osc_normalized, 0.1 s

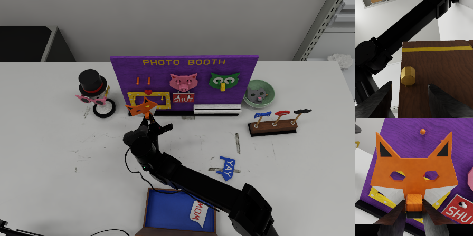R 424 111 171, 98 12 -15, 18 -88 44, 18. L 24 46 152, 20 -98 7, 25 -2 -97, 38. Camera 5 0 908, 49 1 -87, 1 -100 -1

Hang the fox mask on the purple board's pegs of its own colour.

[0.080, 0.016, 0.019, 0.136, -0.040, -0.057, 1.00, 0.000, 0.000, 0.000, 0.000, 0.000, 0.000, 0.13]
